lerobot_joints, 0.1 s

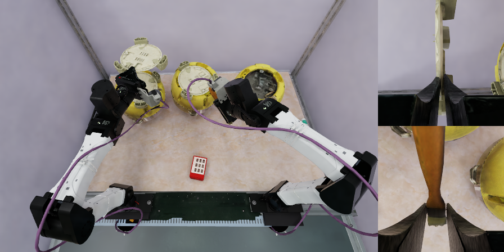R joints 39 80 73 -38 12 -8, 312 -101 233, 67 30 -68, 58 -78 22, 24. L joints -10 63 54 8 13 91, 398 238 377, 93 -37 -2, -2 1 -100, 4. Camera -109 19 852, 50 3 -87, 1 -100 -4
{"right_j1.pos": 39.4, "right_j2.pos": 79.5, "right_j3.pos": 73.4, "right_j4.pos": -37.7, "right_j5.pos": 11.6, "right_j6.pos": -8.1, "right_grip.pos": 27, "left_j1.pos": -9.5, "left_j2.pos": 63.1, "left_j3.pos": 54.0, "left_j4.pos": 8.4, "left_j5.pos": 12.8, "left_j6.pos": 90.6, "left_grip.pos": 4}

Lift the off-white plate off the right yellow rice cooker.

{"right_j1.pos": 43.7, "right_j2.pos": 86.1, "right_j3.pos": 75.5, "right_j4.pos": -43.4, "right_j5.pos": 10.6, "right_j6.pos": -9.7, "right_grip.pos": 0, "left_j1.pos": -9.4, "left_j2.pos": 62.7, "left_j3.pos": 53.9, "left_j4.pos": 8.2, "left_j5.pos": 12.9, "left_j6.pos": 90.3, "left_grip.pos": 0}
